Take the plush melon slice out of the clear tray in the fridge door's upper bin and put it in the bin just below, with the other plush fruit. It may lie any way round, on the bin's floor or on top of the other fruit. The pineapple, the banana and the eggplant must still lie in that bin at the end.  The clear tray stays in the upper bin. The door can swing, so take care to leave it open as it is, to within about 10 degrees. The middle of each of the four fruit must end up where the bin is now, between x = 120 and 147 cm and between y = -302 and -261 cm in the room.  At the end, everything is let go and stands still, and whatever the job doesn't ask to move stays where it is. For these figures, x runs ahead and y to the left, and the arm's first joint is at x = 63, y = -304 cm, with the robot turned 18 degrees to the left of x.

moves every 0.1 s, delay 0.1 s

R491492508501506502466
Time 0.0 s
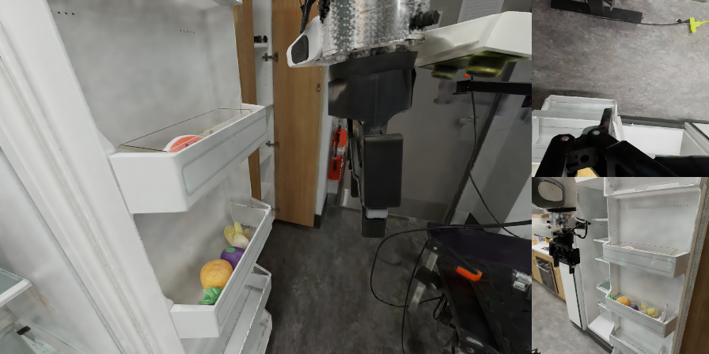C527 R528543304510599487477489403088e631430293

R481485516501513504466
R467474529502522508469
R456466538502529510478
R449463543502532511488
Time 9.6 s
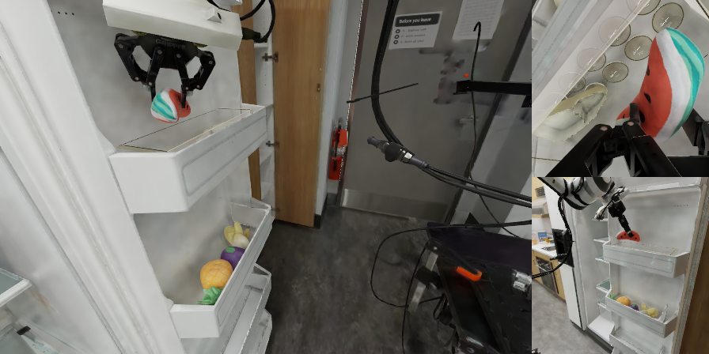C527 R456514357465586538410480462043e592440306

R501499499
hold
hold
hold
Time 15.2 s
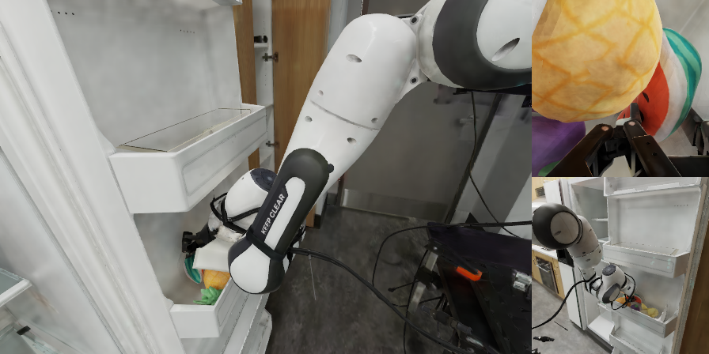C527 R448616363442578523419448471042e555493321

hold
hold
R501499499500500500519
R501499499500500500519
R501499500500500500519
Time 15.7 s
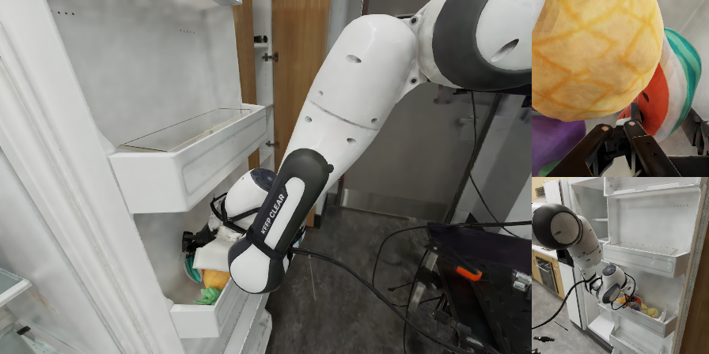C527 R448616363442578523419448471048e555494321

R501499500500500500512
hold
hold
hold
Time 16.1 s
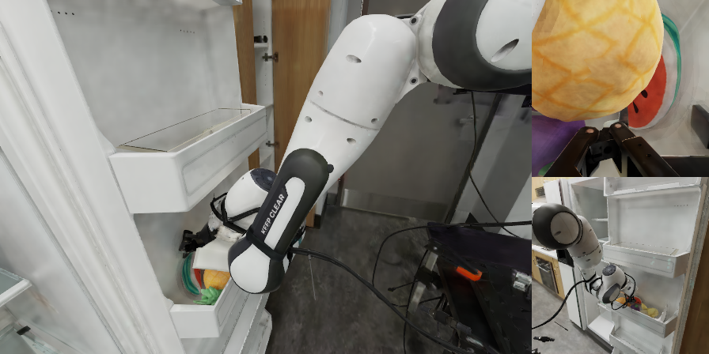C527 R448616363442578523419448471061e555493321

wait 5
R504490498500501503500
R507482497500501505500
R516469494500502507500
R524460491500502506500
R538455486499501503500
R548452481
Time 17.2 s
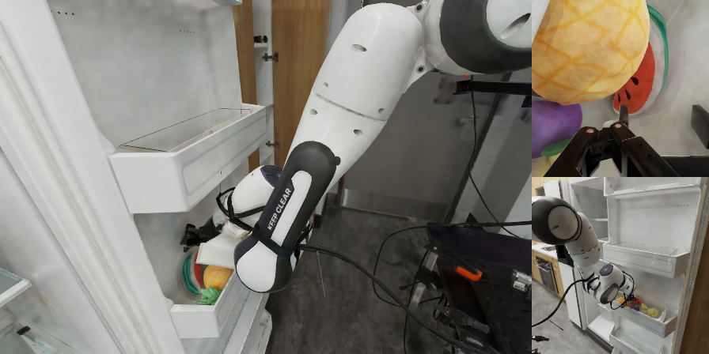C527 R452607362437574525422444472061e558485322

R560453476498499498512
R569455473498499495512
R575459471499498494525
R577462471499498493517
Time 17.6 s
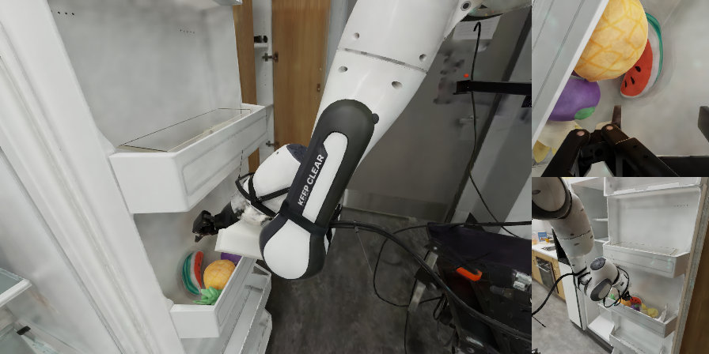C527 R465598358440576524421446472073e564471320

R570467474499498494515
R561472477499498495508
R542479484
R525485490
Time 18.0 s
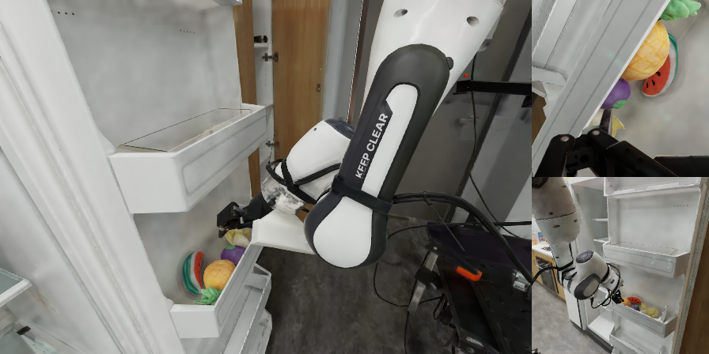C527 R483591351445580523418451471088e573458317

R513490494
R506493497
R503494498
R501494498
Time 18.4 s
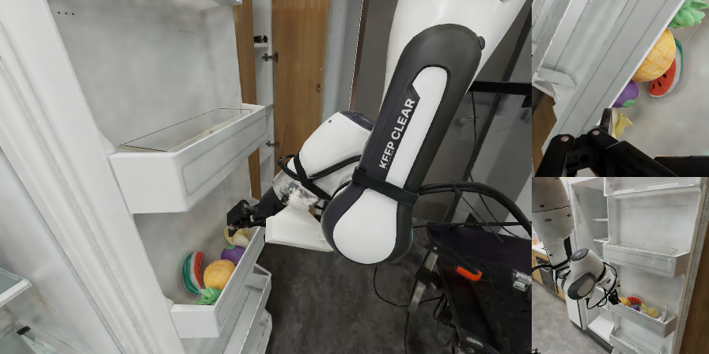C527 R485590350445581522417452471088e575456316

R500494498
R500495499
R500497499
hold
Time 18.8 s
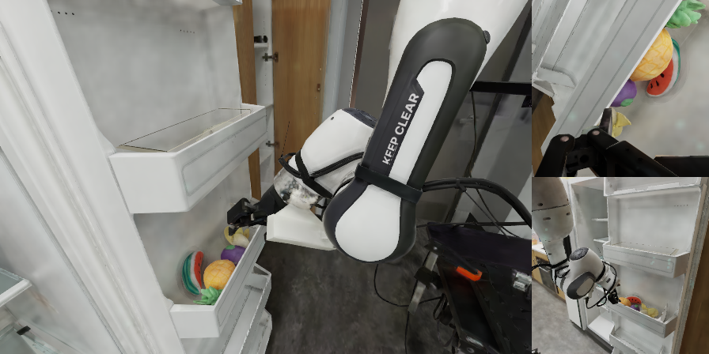C527 R485589350444580522418451471088e576455317

hold
hold
hold
hold
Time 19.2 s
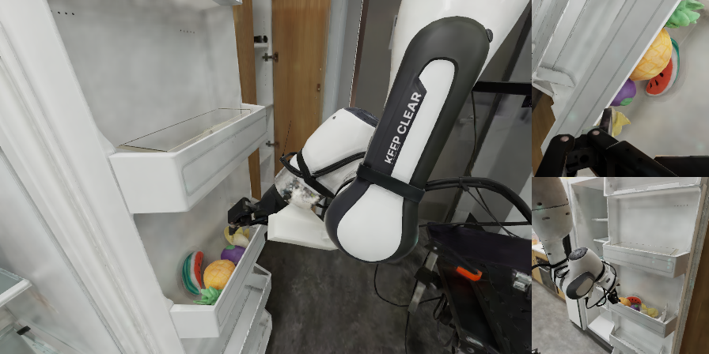C527 R486588350444580522418451471088e576455317

hold
hold
hold
hold
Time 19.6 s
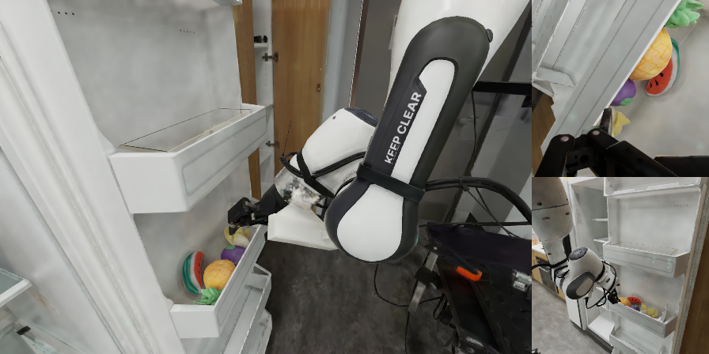C527 R486588350444580522418451471088e576455317

hold
hold
hold
hold
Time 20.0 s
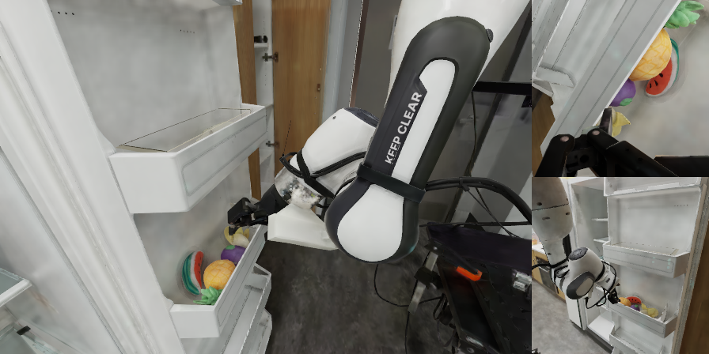C527 R485588350444580522418451471088e576455317

hold
hold
hold
hold
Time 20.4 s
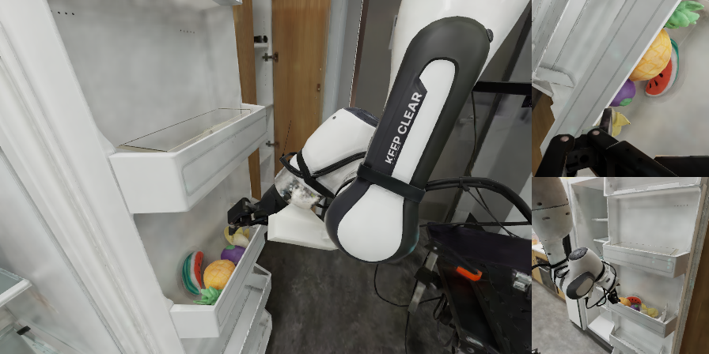C527 R485588350444580522418451471088e576455317

done
